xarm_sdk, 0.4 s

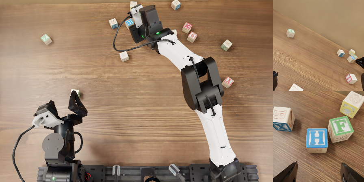R 598 36 51, 64 39 -67, 52 -86 0, 48. L 239 276 180, 98 16 -11, 19 -88 44, 91. Camera 25 27 895, 32 1 -95, -1 -100 -1
right.set_servo_cartesian([597.6, 35.9, 50.7, -179.7, -48.2, 30.8])
right.set_gripper_position(447)
left.set_servo_cartesian([239.0, 276.5, 180.2, 104.5, -63.0, 86.2])
left.set_gripper_position(850)

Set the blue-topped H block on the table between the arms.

right.set_servo_cartesian([614.1, 46.2, 38.2, -179.7, -50.2, 31.5])
right.set_gripper_position(442)
left.set_servo_cartesian([239.0, 276.5, 180.3, 104.5, -63.1, 86.2])
